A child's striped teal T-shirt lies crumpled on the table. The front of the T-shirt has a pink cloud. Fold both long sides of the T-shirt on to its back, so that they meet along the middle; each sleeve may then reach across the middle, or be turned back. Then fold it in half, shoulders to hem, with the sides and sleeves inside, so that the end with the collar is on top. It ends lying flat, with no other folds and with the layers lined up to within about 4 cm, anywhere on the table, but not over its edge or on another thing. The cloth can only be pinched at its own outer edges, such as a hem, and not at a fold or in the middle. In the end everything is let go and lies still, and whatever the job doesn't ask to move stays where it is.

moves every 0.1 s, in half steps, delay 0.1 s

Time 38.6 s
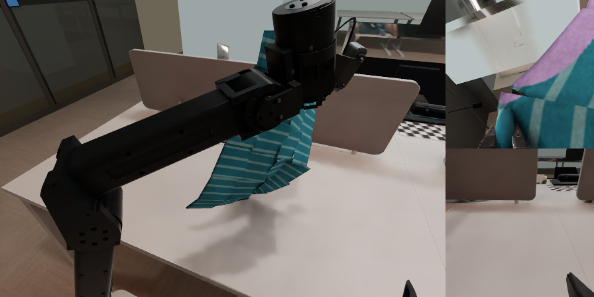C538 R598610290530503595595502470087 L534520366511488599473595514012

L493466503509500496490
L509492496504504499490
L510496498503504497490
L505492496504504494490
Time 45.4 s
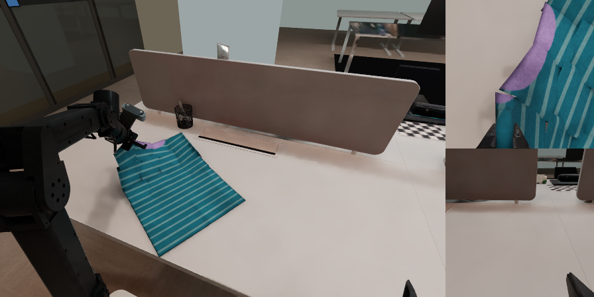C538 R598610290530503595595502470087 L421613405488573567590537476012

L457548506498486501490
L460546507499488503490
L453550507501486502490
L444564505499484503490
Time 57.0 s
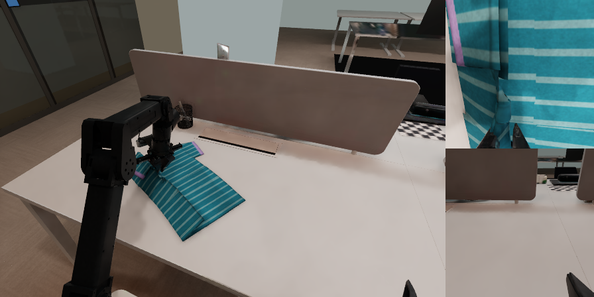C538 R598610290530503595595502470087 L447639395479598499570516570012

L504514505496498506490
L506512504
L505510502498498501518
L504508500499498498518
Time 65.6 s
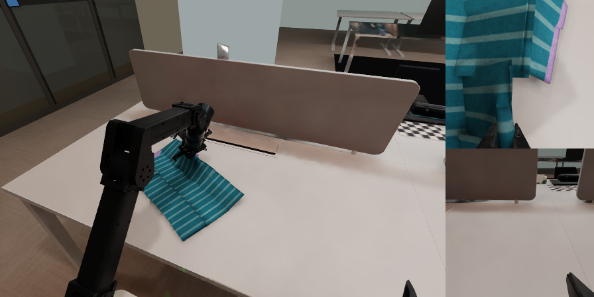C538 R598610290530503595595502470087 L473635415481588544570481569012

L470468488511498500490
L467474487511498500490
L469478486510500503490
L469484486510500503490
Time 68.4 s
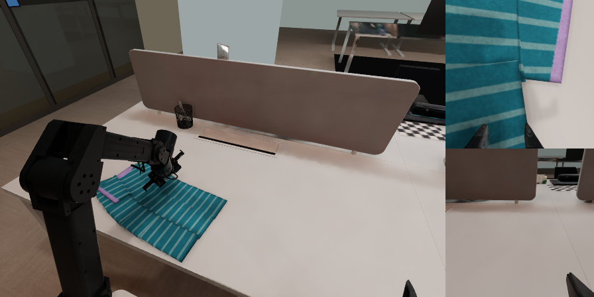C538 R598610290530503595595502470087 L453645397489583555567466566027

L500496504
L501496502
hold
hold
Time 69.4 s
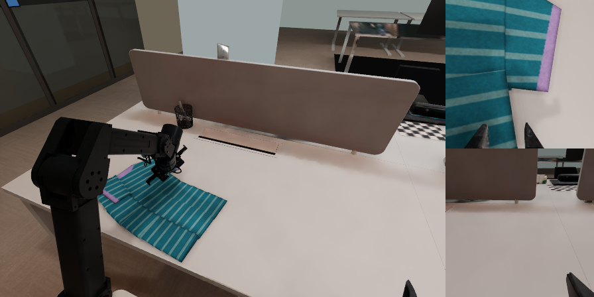C538 R598610290530503595595502470087 L455643400483583552567471568027

L502518495482488514500
L503516497482488514500
L504516499482488514500
L507516495482490514500
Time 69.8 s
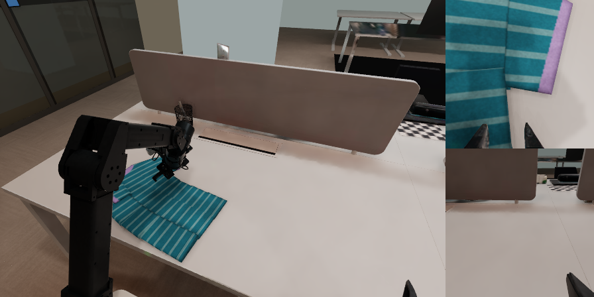C538 R598610290530503595595502470087 L457644402472586542564485575027

L501514491485492510500
L496512489491494505500
L494510490495496504500
L495510493
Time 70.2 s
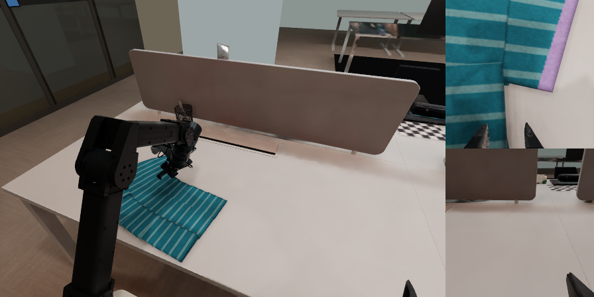C538 R598610290530503595595502470087 L458645402468587537563490577027

L495510493
L495510493
L498506494
L499504496
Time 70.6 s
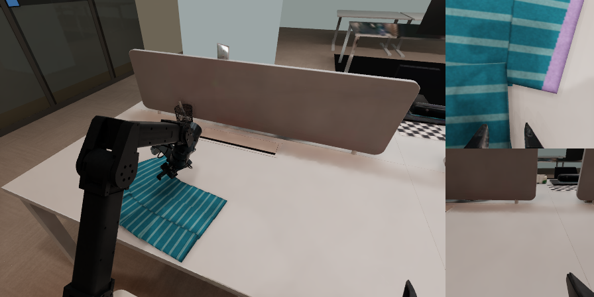C538 R598610290530503595595502470087 L457646401467587536562492578027

hold
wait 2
L496508501
L495514504
L496516506
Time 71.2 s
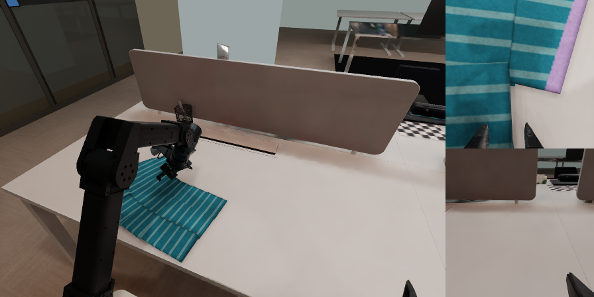C538 R598610290530503595595502470087 L457647401466587535562493578027

L495514508
L495512508
L497514508
L498510507
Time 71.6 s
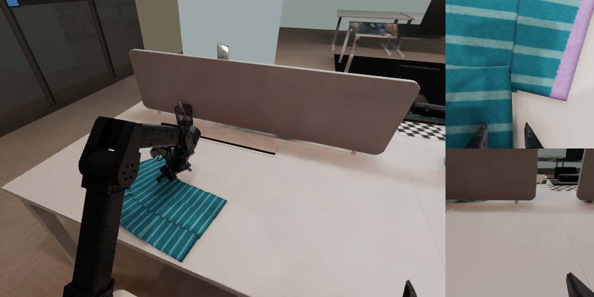C538 R598610290530503595595502470087 L456649402466587535561493579027

L500506504
L499502503
L501502502499500498473
L501500502499500498473
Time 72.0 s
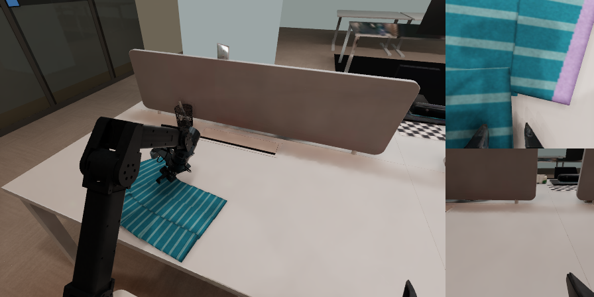C538 R598610290530503595595502470087 L455651402465587535561493579021

L503500501499500498486
L503500501499500498490
L503500501501500497490
L503500501501500497490
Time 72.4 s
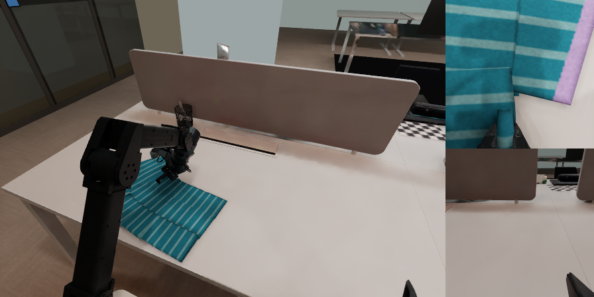C538 R598610290530503595595502470087 L455651402465587535561493579012

hold
hold
hold
hold
hold
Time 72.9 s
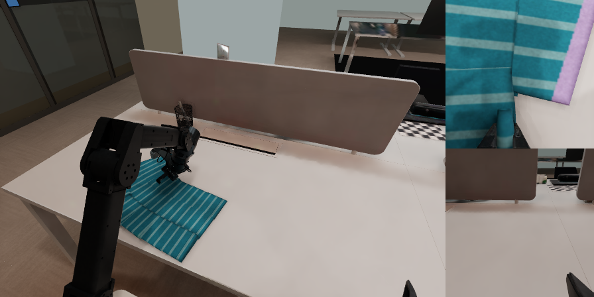C538 R598610290530503595595502470087 L456651403466587535561492579012

L513490516503498497490
L527482532508494493490
L538476548512488493490
L540476549512486493490
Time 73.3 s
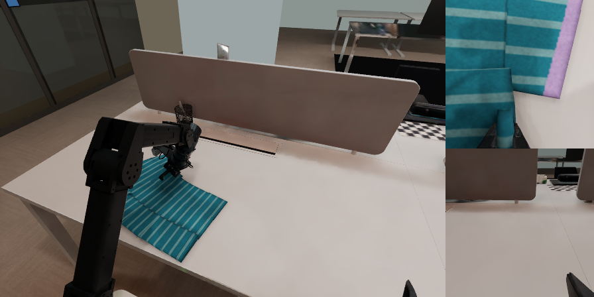C538 R598610290530503595595502470087 L458648407468587537558487580012

L540474549512484493490
L537468550515482494490
L520460546515482494490
L503452540514484497490
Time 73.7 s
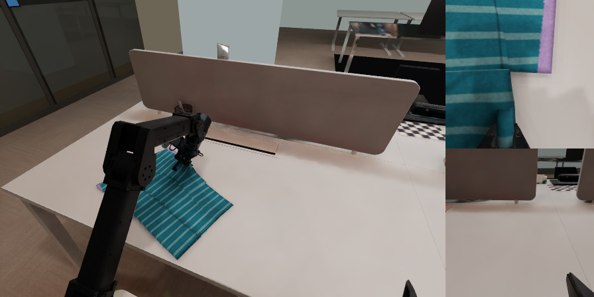C538 R598610290530503595595502470087 L467643417470586542550477584012

L488450513508490499490
L479452489503494503490
L477458474
L481460473
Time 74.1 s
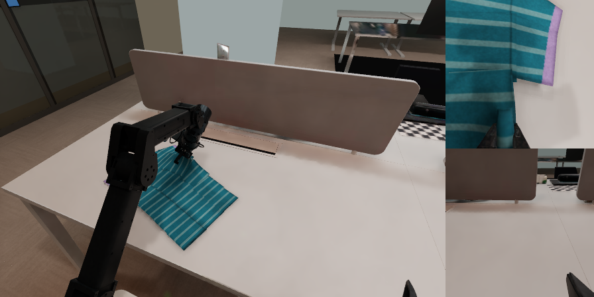C538 R598610290530503595595502470087 L466635418470585543545473585012

L479468474507500502490
L480476476509500501490
L482478481513500499490
L485482484513500499490
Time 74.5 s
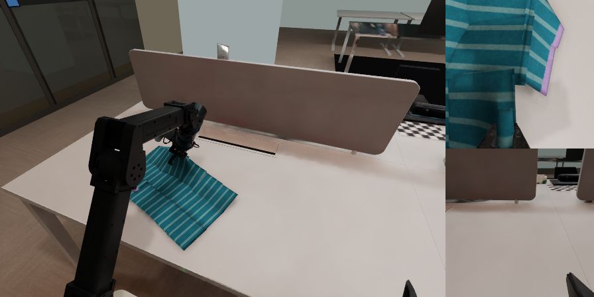C538 R598610290530503595595502470087 L463632412470585544544471585012

L488486485516500496490
L486486486519500495490
L489486487522500491490
L489486489524500491490
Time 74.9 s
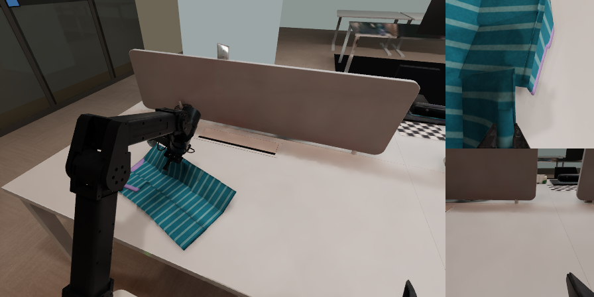C538 R598610290530503595595502470087 L460632407473582550543464583012

L489488489524500491490
L489488489526500490490
L489488489526500490490
L489488489526500490490
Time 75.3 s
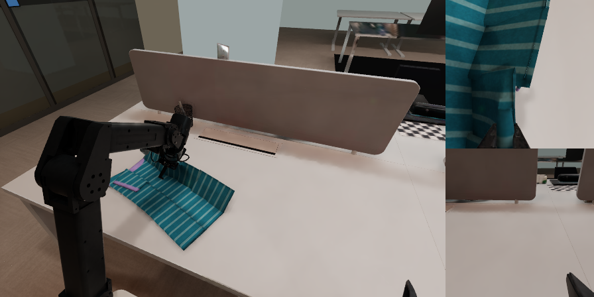C538 R598610290530503595595502470087 L457632403478576561539449577012

L492490490526500490490
L493492494522500491490
L495490498519500493490
L497488503514500497490
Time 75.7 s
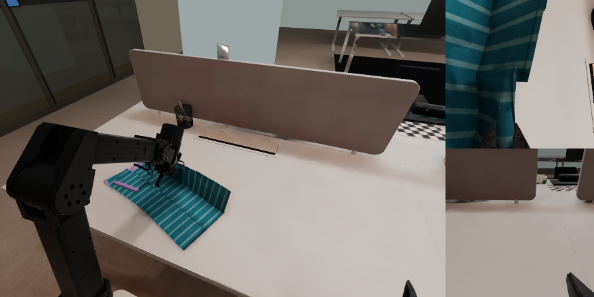C538 R598610290530503595595502470087 L456632399483570570536439570012

L496490501512500498490
L495494498510500498490
L493496494510500498490
L494494496510500498490
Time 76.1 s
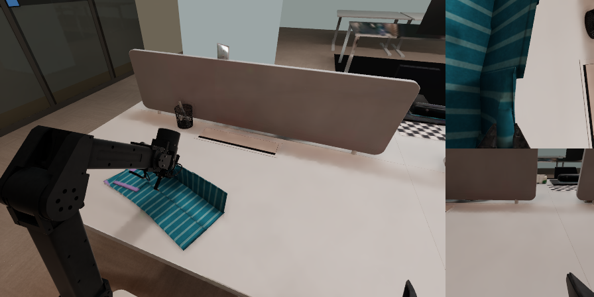C538 R598610290530503595595502470087 L455633398484567572535435568012

L498492501506500500490
L500490504
L500490506
L500490506
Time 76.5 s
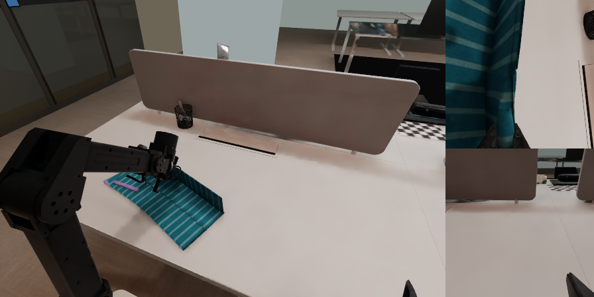C538 R598610290530503595595502470087 L454633397484566573534434567012

L500490506
L500490506
L500492504
L500494504
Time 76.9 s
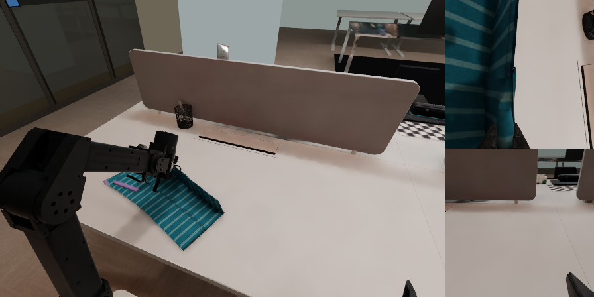C538 R598610290530503595595502470087 L455633397484566574534434567012

L499496503
hold
hold
hold
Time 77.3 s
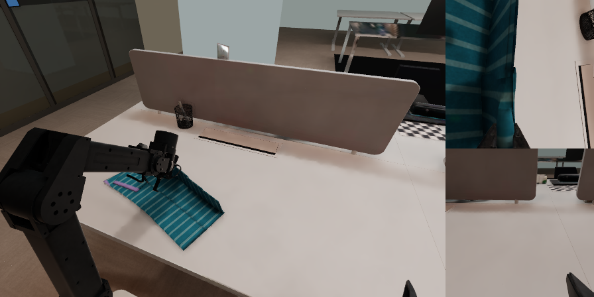C538 R598610290530503595595502470087 L455632398484565574534433566012

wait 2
L499502498
L499506496502502499490
L494508490
L490510485503504497490
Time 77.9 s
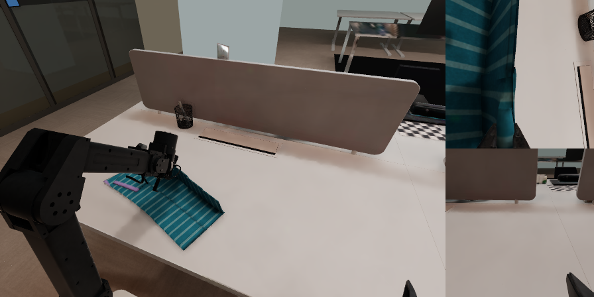C538 R598610290530503595595502470087 L454632397484564575535432565012

L491510482503504497490
L494512483505506496490
L493514481503506497490
L491514482
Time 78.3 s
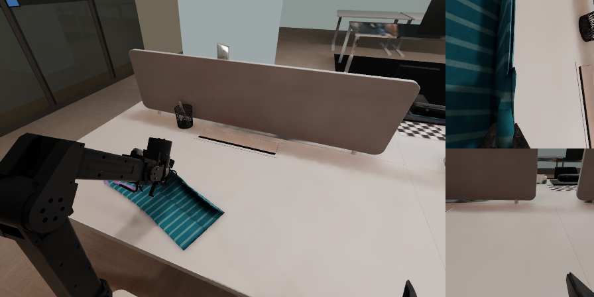C538 R598610290530503595595502470087 L452634394486562577535431563012

L493516481496504500490
L492518479493506503490
L491524478485506506490
L491528476481504507490
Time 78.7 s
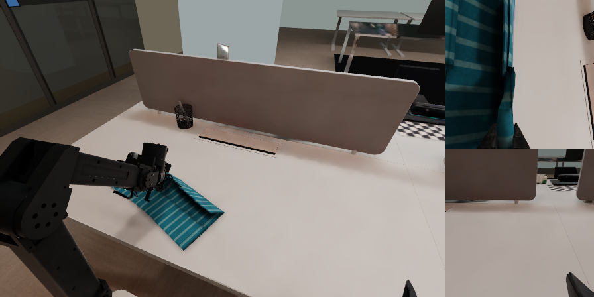C538 R598610290530503595595502470087 L449636391486564576537433564012

L495524482485504506490
L495520487485504506490
L496520489485504506490
L495524487481502507490
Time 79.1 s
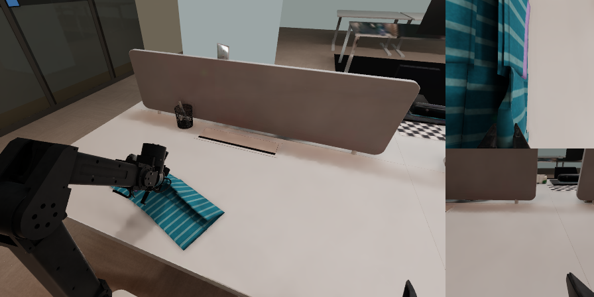C538 R598610290530503595595502470087 L448638388485568571540438568012

L498522488485502506490
L496522489484502508490
L496522489482502509490
L495524487480502510490
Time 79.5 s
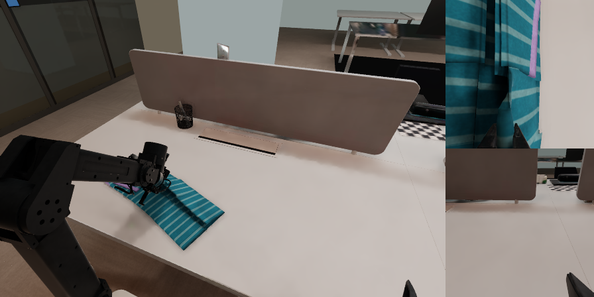C538 R598610290530503595595502470087 L447640387483573566543445572012

L496518489488502507518
L498514490493500503518
L499512492494500502513
L499514492494500502500
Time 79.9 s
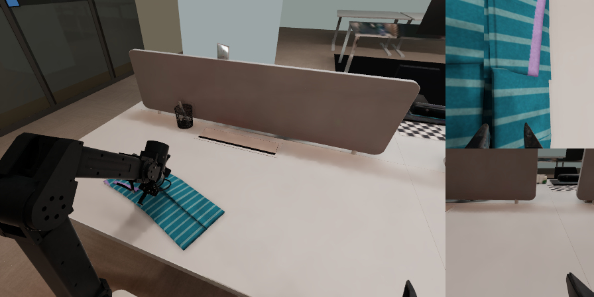C538 R598610290530503595595502470087 L447641387481575563546450574027

L499512492
L499512492
L500508494
L499508496
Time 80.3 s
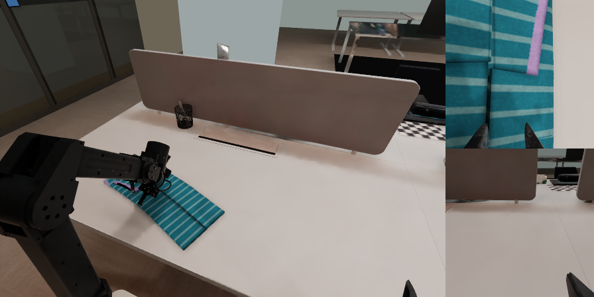C538 R598610290530503595595502470087 L447642386480576562546451574028

L499504498
hold
hold
hold
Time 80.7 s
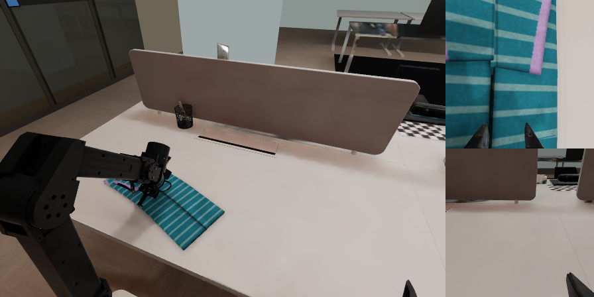C538 R598610290530503595595502470087 L447643386480577561546452575028

hold
L487472490498504501500
L476442482499508503500
L470446501498522507500
L473468525497534510500
L475490535494542513500
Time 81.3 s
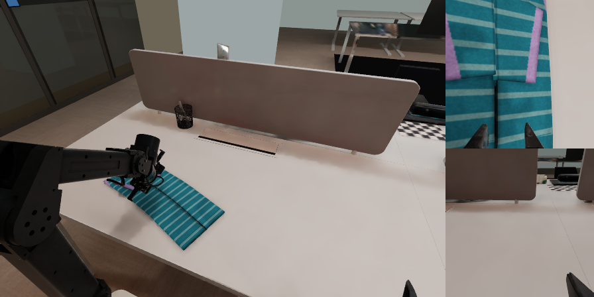C538 R598610290530503595595502470087 L442635385482576562553454572028

L477492539495544515500
L477490541495544515500
L476490544497544514500
L477494541497544514500
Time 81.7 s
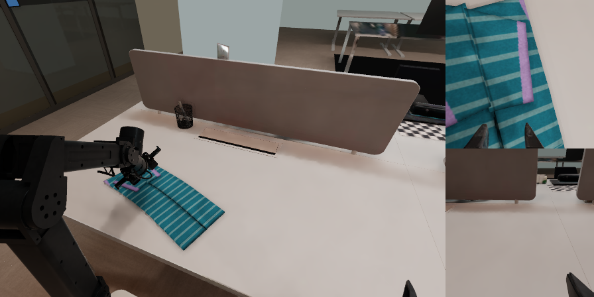C538 R598610290530503595595502470087 L435634392491578562572462558028

L477496539497544514500
L477498539497546514500
L477498539496546512500
L478500538496544512500
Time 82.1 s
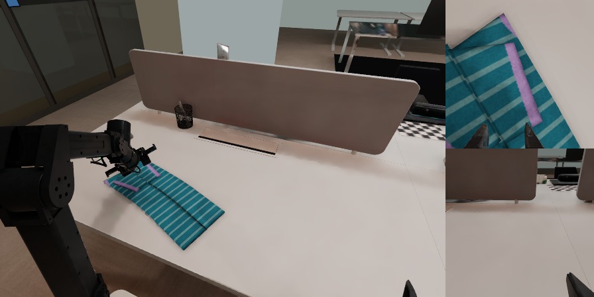C538 R598610290530503595595502470087 L428635400500580560589472536028

L478502537497544514500
L478504537497544514500
L476506537496544512500
L476508537496544512500
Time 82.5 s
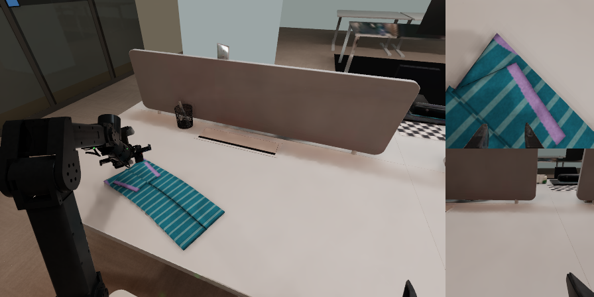C538 R598610290530503595595502470087 L422636408508582557597482514028

L478510537496544512500
L477512535496544512500
L477512535498544511500
L480512531498542511500
